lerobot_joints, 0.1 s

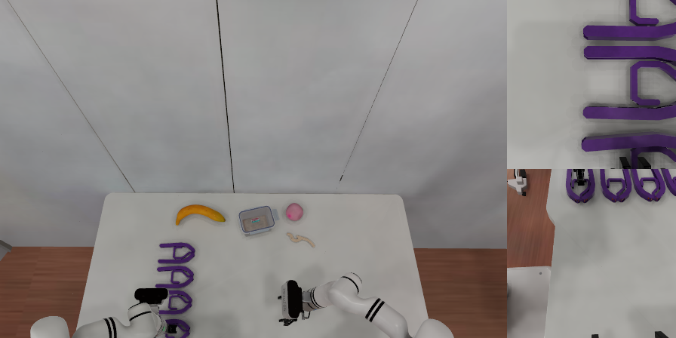R joints 31 79 -130 -95 -100 -61 128, 270 -130 102, 0 43 -90, 100 0 0, 64. L joints -33 -79 156 99 130 58 -247, 218 251 13, 3 0 -100, 0 -100 0, 15. Camera 67 -22 1351, 50 -1 -87, -1 -100 1
{"right_j1.pos": 31.5, "right_j2.pos": 79.1, "right_j3.pos": -130.3, "right_j4.pos": -94.6, "right_j5.pos": -99.7, "right_j6.pos": -61.0, "right_j7.pos": 128.5, "right_grip.pos": 100, "left_j1.pos": -32.5, "left_j2.pos": -78.6, "left_j3.pos": 155.6, "left_j4.pos": 99.0, "left_j5.pos": 129.5, "left_j6.pos": 58.4, "left_j7.pos": -247.5, "left_grip.pos": 23}

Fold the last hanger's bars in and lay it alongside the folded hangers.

{"right_j1.pos": 31.4, "right_j2.pos": 78.9, "right_j3.pos": -130.3, "right_j4.pos": -94.5, "right_j5.pos": -99.5, "right_j6.pos": -61.4, "right_j7.pos": 128.4, "right_grip.pos": 100, "left_j1.pos": -32.5, "left_j2.pos": -78.6, "left_j3.pos": 155.6, "left_j4.pos": 98.9, "left_j5.pos": 129.5, "left_j6.pos": 58.4, "left_j7.pos": -247.5, "left_grip.pos": 23}
